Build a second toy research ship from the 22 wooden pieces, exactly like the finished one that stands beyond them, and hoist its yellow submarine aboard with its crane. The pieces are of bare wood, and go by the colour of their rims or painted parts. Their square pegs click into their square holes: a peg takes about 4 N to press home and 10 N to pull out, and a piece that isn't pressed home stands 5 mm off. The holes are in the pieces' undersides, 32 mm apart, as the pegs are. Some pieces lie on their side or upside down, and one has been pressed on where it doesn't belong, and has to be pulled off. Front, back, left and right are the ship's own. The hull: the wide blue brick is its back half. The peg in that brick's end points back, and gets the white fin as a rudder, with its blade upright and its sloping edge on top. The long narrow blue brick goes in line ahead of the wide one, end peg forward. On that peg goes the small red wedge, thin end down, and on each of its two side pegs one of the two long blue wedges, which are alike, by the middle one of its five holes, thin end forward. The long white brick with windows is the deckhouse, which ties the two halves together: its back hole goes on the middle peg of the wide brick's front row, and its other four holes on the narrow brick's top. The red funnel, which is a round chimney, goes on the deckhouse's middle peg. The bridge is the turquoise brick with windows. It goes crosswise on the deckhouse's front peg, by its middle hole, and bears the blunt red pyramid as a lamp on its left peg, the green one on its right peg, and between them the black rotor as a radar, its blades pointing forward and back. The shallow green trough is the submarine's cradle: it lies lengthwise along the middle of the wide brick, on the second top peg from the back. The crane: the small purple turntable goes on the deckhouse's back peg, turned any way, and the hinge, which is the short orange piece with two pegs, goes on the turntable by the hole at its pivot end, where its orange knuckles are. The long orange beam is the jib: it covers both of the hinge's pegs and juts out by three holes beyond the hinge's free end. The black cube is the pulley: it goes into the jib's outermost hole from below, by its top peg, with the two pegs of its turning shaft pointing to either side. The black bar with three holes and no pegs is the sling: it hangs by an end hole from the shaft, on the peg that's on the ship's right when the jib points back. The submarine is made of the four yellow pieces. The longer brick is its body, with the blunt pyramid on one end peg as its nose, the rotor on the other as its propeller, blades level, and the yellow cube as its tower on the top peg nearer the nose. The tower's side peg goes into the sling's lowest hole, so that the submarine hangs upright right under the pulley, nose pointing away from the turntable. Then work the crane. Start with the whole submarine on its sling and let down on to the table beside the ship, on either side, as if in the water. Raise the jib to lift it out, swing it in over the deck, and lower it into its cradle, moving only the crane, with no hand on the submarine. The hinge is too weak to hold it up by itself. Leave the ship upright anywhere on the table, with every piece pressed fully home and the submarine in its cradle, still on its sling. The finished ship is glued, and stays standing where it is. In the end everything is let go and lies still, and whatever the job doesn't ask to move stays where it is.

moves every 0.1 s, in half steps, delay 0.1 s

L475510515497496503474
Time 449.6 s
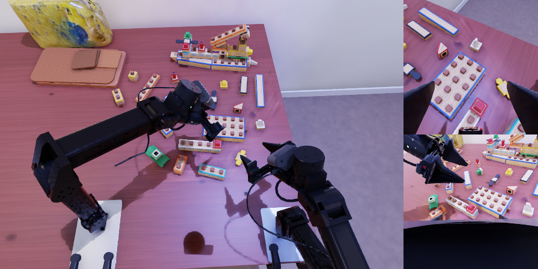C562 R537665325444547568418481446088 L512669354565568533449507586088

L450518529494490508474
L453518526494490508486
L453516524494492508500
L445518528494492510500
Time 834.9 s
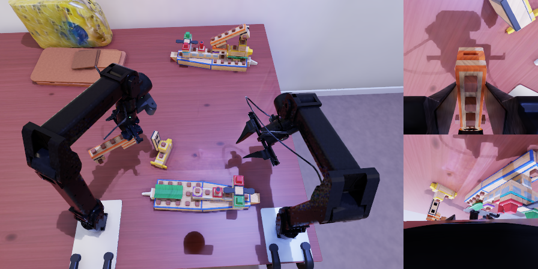C562 R529674328428567483462483591049 L438679341478597487451501587031

L517478461500544502490
L519480462500544502490
L522486464500544502490
L526488463500544502490
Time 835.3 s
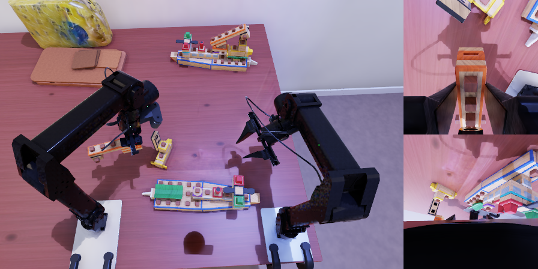C562 R529674328428567483462483591049 L443676334475597493477501597031

L529492462500544500490
L532494463500544500490
L534496464502542500490
L537498466502542500490
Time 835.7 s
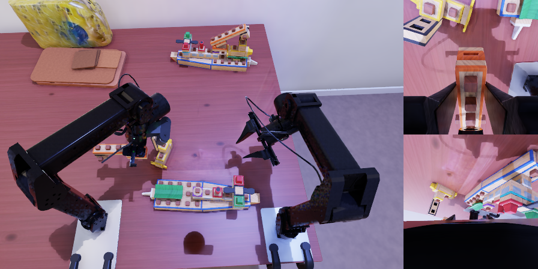C562 R529674328428567483462483591049 L449675327474597500506501600031

L539498467502542500490
L539500467502544500490
L539500465502544500490
L539498465502542500490
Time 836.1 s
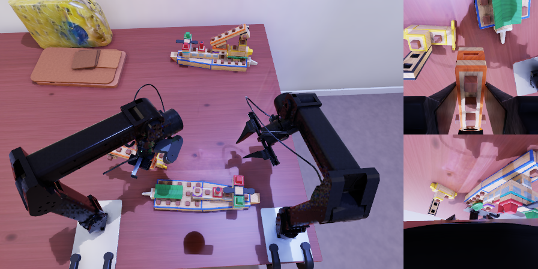C562 R529674328428567483462483591049 L457675320475597507534502594031

L539498467502542500490
L539498467503542497490
L542498469503544497490
L542496469501544498490
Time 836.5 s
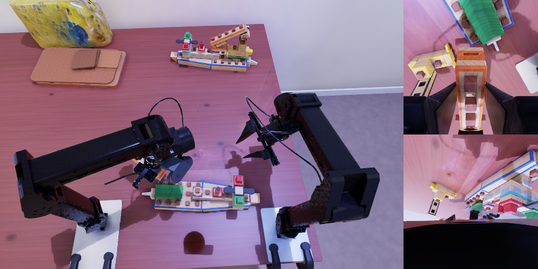C562 R529674328428567483462483591049 L465675313478597514558501581031

L543496473501544498490
L546498476503542497490
L549498481504542499490
L550498485502544500490
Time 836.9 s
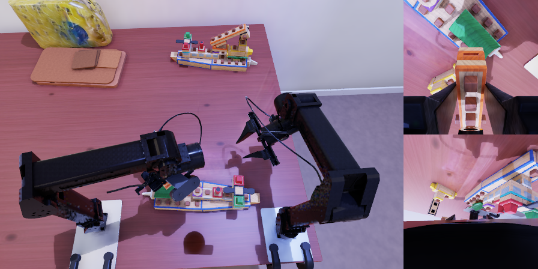C562 R529674328428567483462483591049 L473675308483597519579501562031

L551496489501544498490
L553496491501544498490
L556496494503544497490
L557498498503546497490
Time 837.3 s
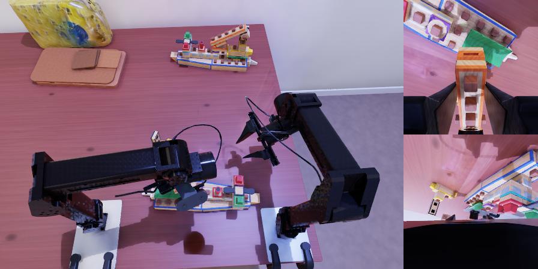C562 R529674328428567483462483591049 L483675306489597523593501538031

L558496502501546498490
L556496502501542498490
L537498501501528498490
L531502498501528498490
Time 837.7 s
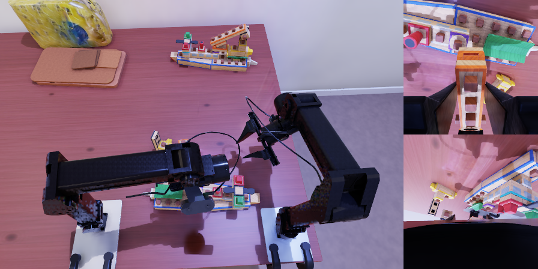C562 R529674328428567483462483591049 L492675306496597525599501514031

L529504499501528498490
L532504498501528498490
L522508498501518498490
L512510499501510498490
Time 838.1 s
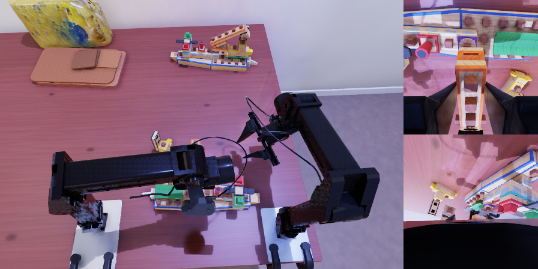C562 R529674328428567483462483591049 L496676306500597525600500499031

L506514499
L504516499
L504516499500504498490
L504514499
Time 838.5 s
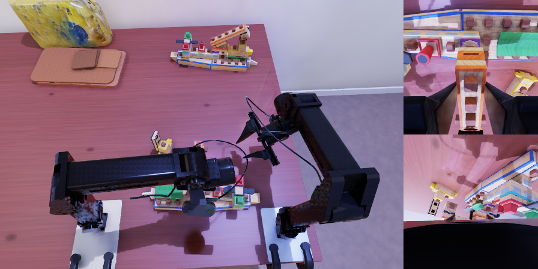C562 R529674328428567483462483591049 L497679306500597525600501497031

L504506499
hold
hold
hold
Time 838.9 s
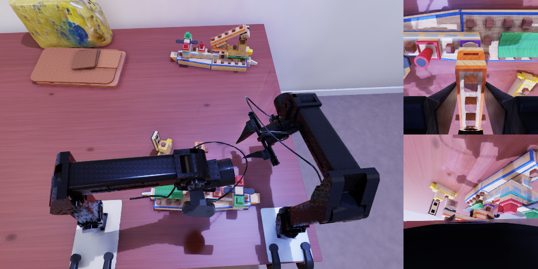C562 R529674328428567483462483591049 L497680306500597525600501496031

L502500500
L500502502
L500504502
L500506500
L500508500
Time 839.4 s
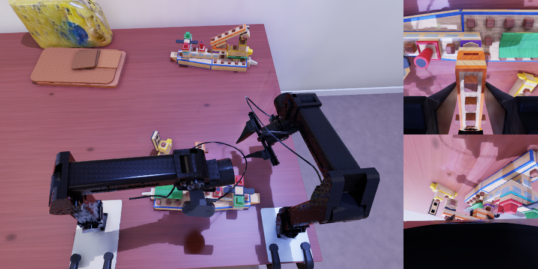C562 R529674328428567483462483591049 L497681306501597525600500496031

L500508500
L500506500
L502506500
L500510498
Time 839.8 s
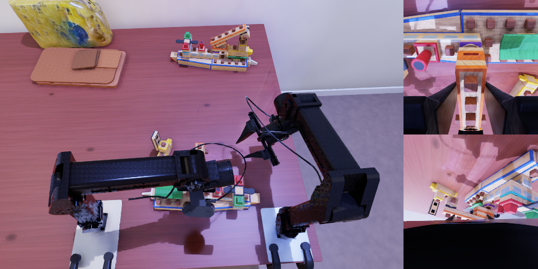C562 R529674328428567483462483591049 L497682306501597525600500496031

L500514498
L497520497500500502490
L495526495500500506490
L492530494498498507490
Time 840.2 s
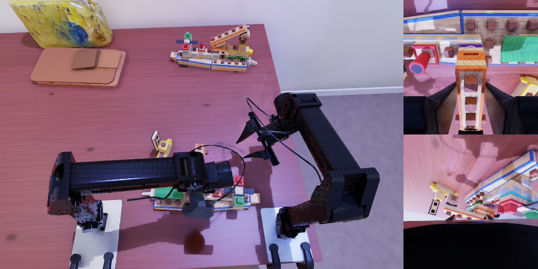C562 R529674328428567483462483591049 L497685306501597526600500496031

L490530492496498507490
L492528492494498508490
L492528492494498508490
L495516495495498505490
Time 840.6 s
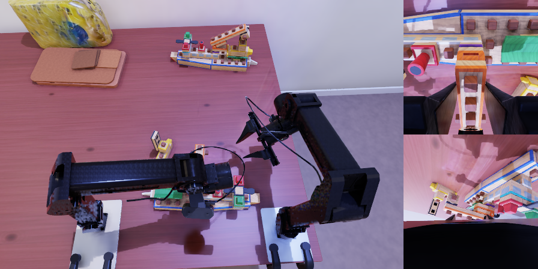C562 R529674328428567483462483591049 L497685306502596527600499496031

L497506497497498503490
L500502498498498500490
L502496500
hold
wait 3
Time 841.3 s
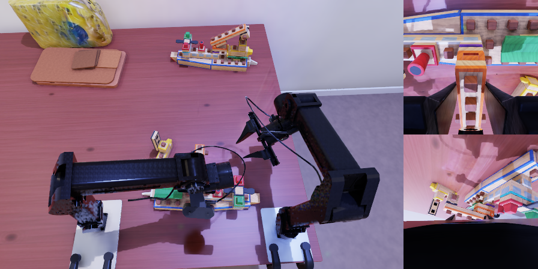C562 R529674328428567483462483591049 L497685306501597526600500496031

hold
hold
hold
L500498498500500498519
L500498500501500498519
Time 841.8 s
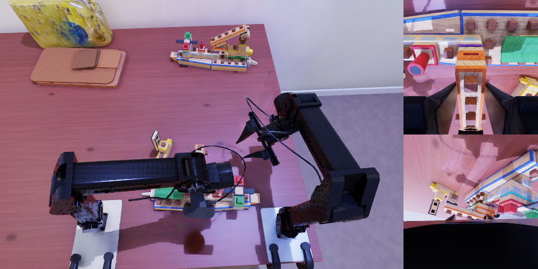C562 R529674328428567483462483591049 L497685306501597526600500497033

L500500500502500500516
L500504500
L500504500
L500504500
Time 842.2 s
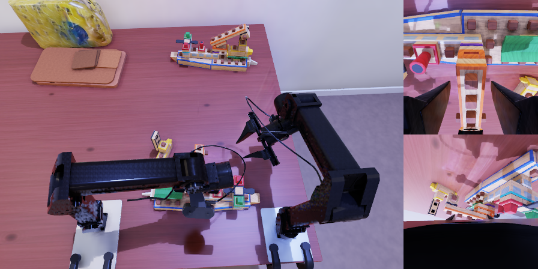C562 R529674328428567483462483591049 L497684306501596526600500497049

hold
R490504502498508499494 L499476494498500500500
R481506507493516498494 L497450488498498500500
R470508514491526496500 L484452500491482496500
R463510518487532497500 L467470515486468495500
R459512519487536497500 L455484534483460492500
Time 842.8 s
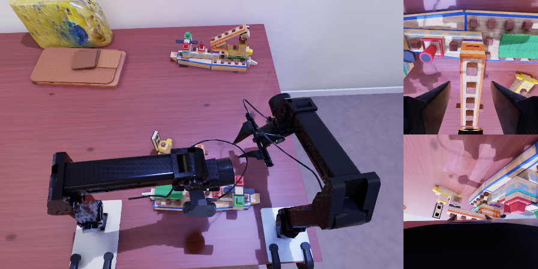C562 R524676329428568488473488596043 L495677307501597523600498507049

R458512521486538495500 L453490541483460490500
R460512522486538495500 L452496545483460490512
R463514524486538495500 L453498543483462490512
R466520519489532497500 L453498543483462488507
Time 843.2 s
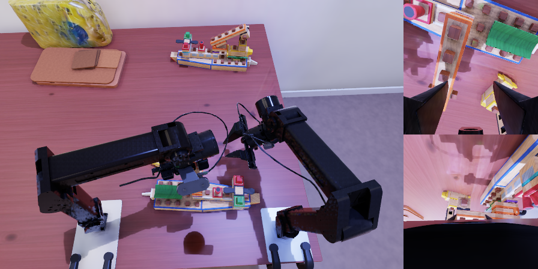C562 R516679331428569498494497600043 L486675316502599514594493533060

R467524517493524498500 L455496542483462488500
R480516511498514499500 L455496542484462487500
R492504510500508500500 L455498542484462487500
R500500508 L455498542483462488500
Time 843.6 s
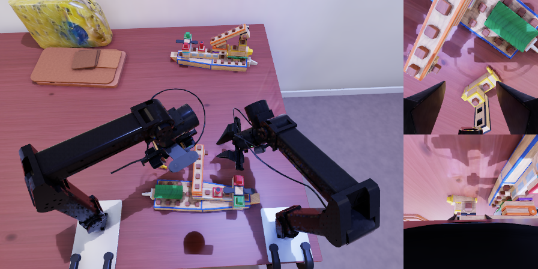C562 R512682332429570502503500600043 L476675326506600506581491557061

R500500506 L457498542483462488500
R499500504 L457498542483462488500
R499500504 L457500544483462488500
L457498544483462488500
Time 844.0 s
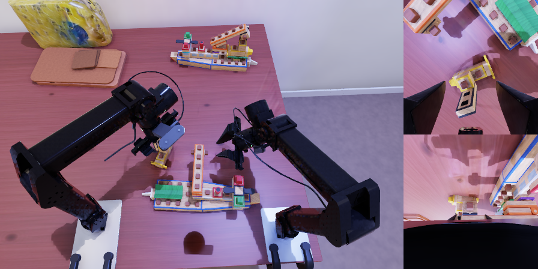C562 R512682332429570503504500600043 L467675336512599499563493578061

L462498538484466487500
L477498522489478490500
L482498519492482492500
L484498518490480492500
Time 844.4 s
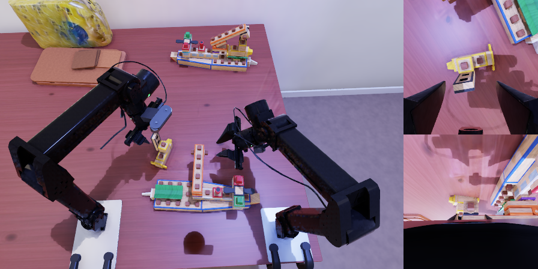C562 R512682332429570503504500600043 L461675342518598495548496588061

L481498521490480492500
L485498516492484494500
L492496508495490495500
L499502504497492495500
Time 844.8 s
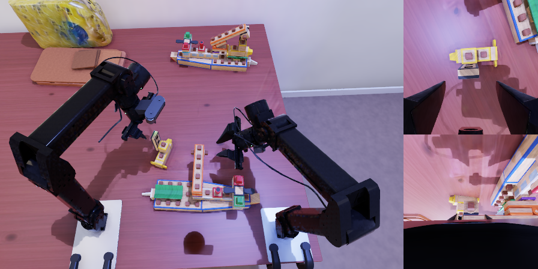C562 R512682332429570503504500600043 L457675346521598493538498593061

L502510501495494495500
L502514501495494495500
L502516501495492495500
L502516501497492495500
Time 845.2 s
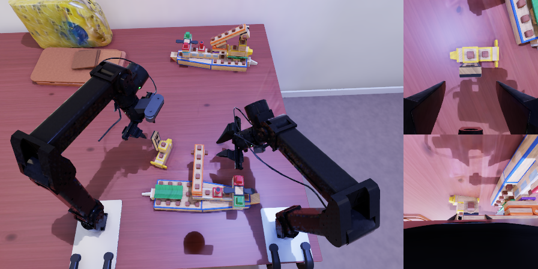C562 R512682332429570503504500600043 L457677347522597492534500594061

L502512501497494495500
L504504501
L504500499
L503500497
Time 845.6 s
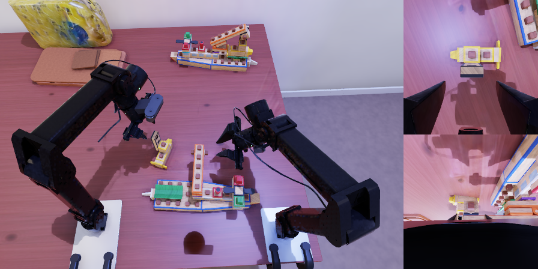C562 R512682332429570503504500600043 L457678347523597492531500595061

L503500497
L504500499
hold
hold
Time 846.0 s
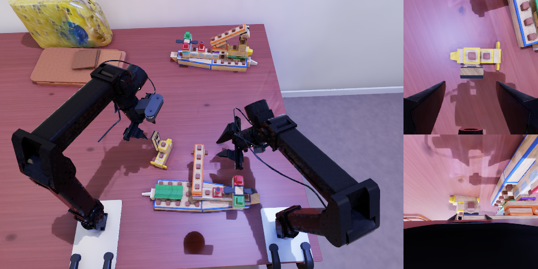C562 R512682332429570503504500600043 L457678347524597492531500595061

hold
hold
R488512501 L503518497
R478522502 L507532496
R478522503500498500500 L510528498
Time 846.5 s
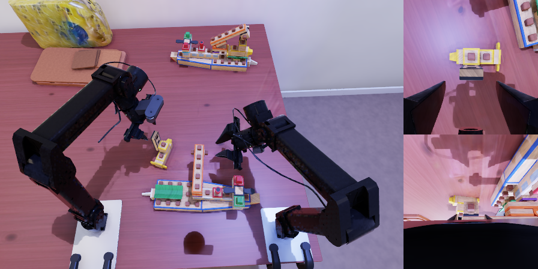C562 R510684332429570503504500600043 L457681346524597491531502595061

R481516505 L509520502
R484514502 L508518500
R486514501 L508518500
R488512503 L506516500
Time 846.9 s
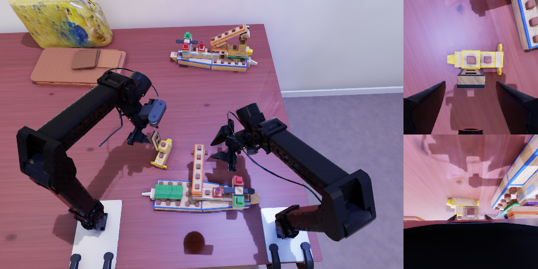C562 R507687333429570502503500600043 L459685346525596491531501595061

R490508502 L504514501
R490508502 L504512499
R490510501 L506514499
R490510501 L506514499
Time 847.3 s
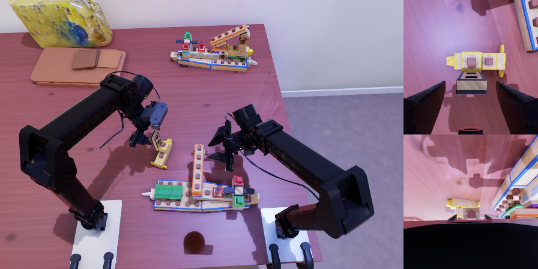C562 R505689333429570502503500600043 L459688346525596491531501595061

R494506501 L504508501
hold
L500500500502500500460
L500500500502500500460
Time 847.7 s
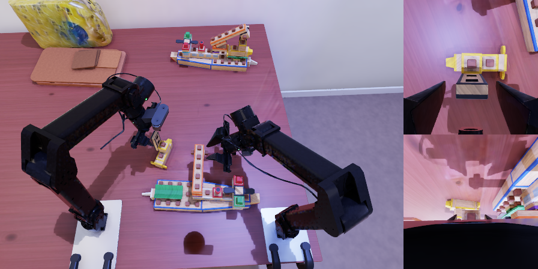C562 R504690333429570502503500600043 L460689346525596491531500595047

L500498500500502500460
L500496500500502500470
L500498500500500500470
L502498501502500500470
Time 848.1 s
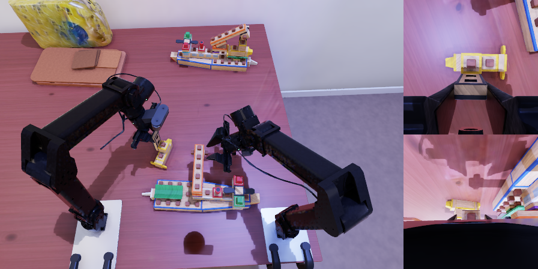C562 R504690333429570502503500600043 L460689346525596491531501595031

R500500500500500500460
R500500500500500500460
R500500500500500500472
R500500500502500500487
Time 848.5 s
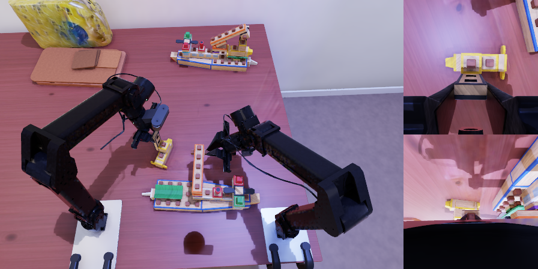C562 R504690333429570502503500600013 L460689346525596492531500595031

R500500500502500500487
R500500500500500500487
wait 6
R494486501500494500490 L500474500
R488472501500488500490 L502448500
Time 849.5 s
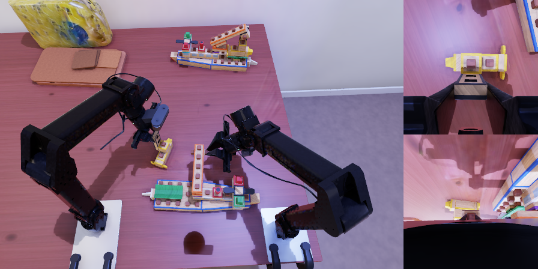C562 R504690333429571501503501600013 L460688346525597492531500595031

R484460500502484501490 L520454482500486500490
R481460499502484501490 L538476464496472501490
R487474499502488501490 L552502454496466499490
R496490499500494502490 L553518458496464499490
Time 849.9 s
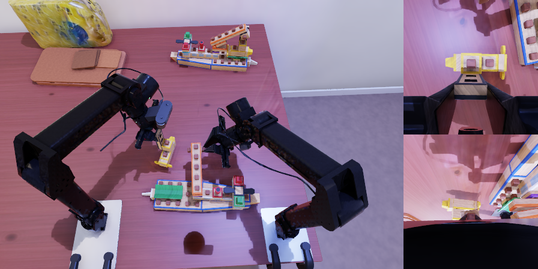C562 R501683333430571496494500600013 L466682341525597495519500598031

R498496499 L547518467498468499490
R498496499 L544514477500472498490
R498496500 L539512482502476500490
R498496500 L533510485502480500490
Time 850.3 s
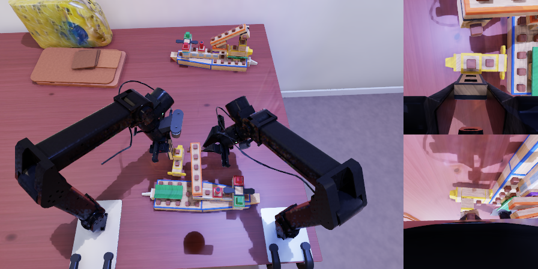C562 R501683333429571495494501600013 L475685334526597498503501600031

R500496498 L526508489502482500490
L519506493501486498490
L518504499501492498490
L517500504
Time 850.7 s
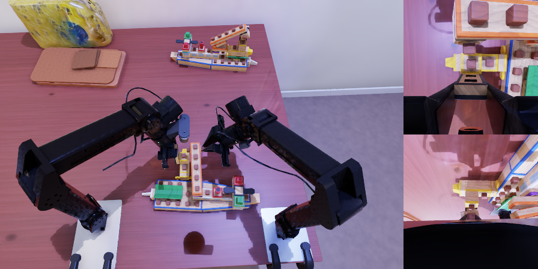C562 R501683333429570495494500600013 L479686331526597500495501600031

L518500506
L520500507
L520500507502498500490
L518500508
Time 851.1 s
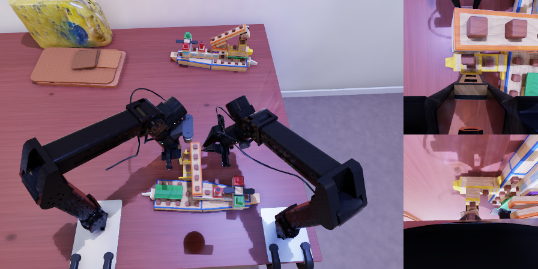C562 R501683333429570495493500600013 L482686331526597500495501600031

L512500507
L506500509
L504500507
L504500507
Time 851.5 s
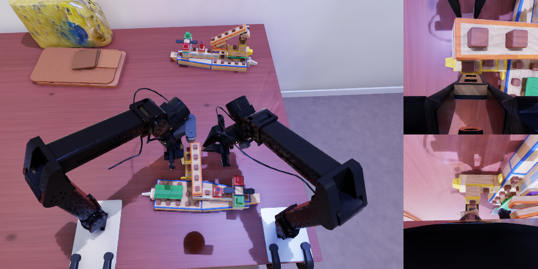C562 R501683333429570495493500600013 L483686332526597500494501600031

L504498507
L504500507
L503500505
hold
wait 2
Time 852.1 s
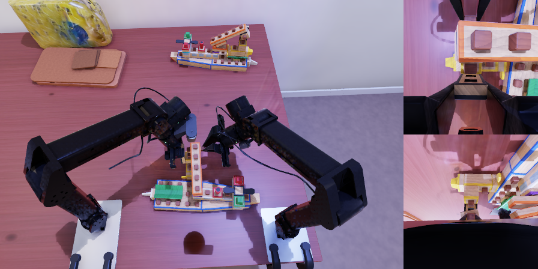C562 R501683333429570495493500600013 L484686332526597501494501600031

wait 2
L502500500
L504500499500498500490
L508500500
L508500500
L508500500
L508500500
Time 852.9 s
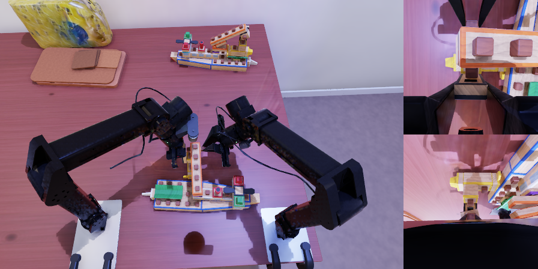C562 R501683333429570495493500600013 L485686333526597501493500600031

L510500498
L510500498
R498500500 L515498500
R496498501 L519498503499500496490
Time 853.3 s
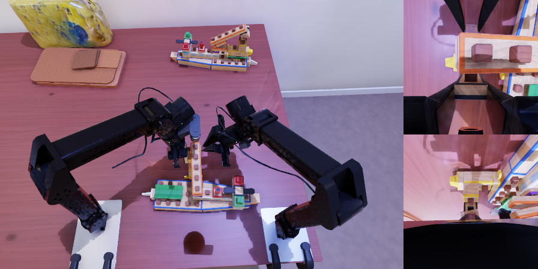C562 R501683333429570495494500600013 L487686332525597501493501600031

R492496500501498504490 L524494504500502494490
R488492501503496505490 L532492504503502489490
R485490500504496507490 L537490507505502486490
R484488500504496507490 L541486508504504484490
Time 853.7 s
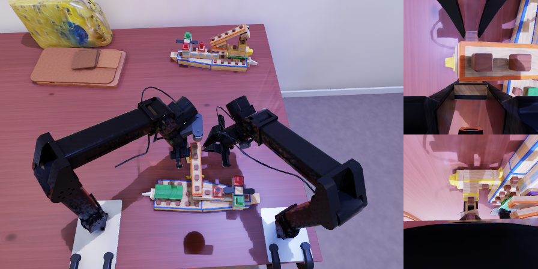C562 R501683333429570495494501600013 L488686332525597501493501600031

R484488500504496507490 L537486507502504485490
R484488500502496508490 L534486506502504485490
R485490500504496507490 L526490506503504487490
R490492501503496505490 L522492505503502489490
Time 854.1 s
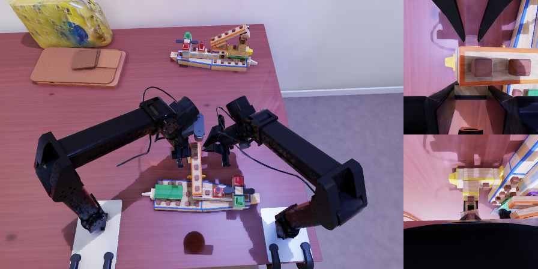C562 R501683333429570495494500600013 L488686333525597500493501600031

R492492500 L516492504502502491490
R494494501501498504490 L513494503502502491490
R496496501 L507496502502502493490
R499498502502500500490 L500498502501502498490
R499500502 L498500500
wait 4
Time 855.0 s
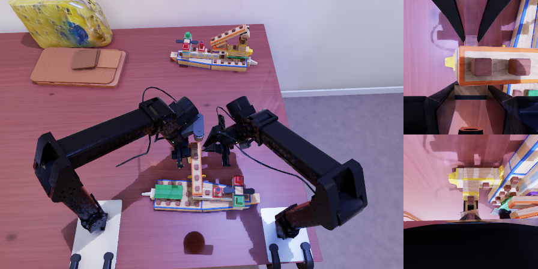C562 R501683333429570495494500600013 L488687333526597501493501600031

hold
hold
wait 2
L500500500500500500520
L500498500500500500520
